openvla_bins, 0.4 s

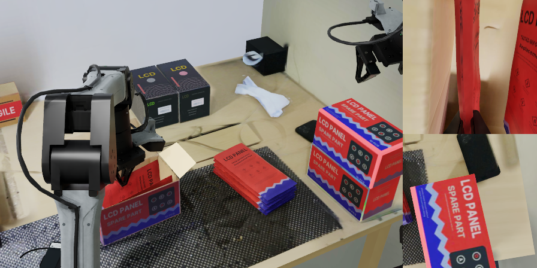R 361 -124 968, -14 46 88, 95 -19 25, 98. L -169 97 1034, -1 80 60, 66 46 -60, 6. Camera 779, 0 -81 -59

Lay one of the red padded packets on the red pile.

128 128 128 128 128 128 255 130 96 100 128 127 128 5
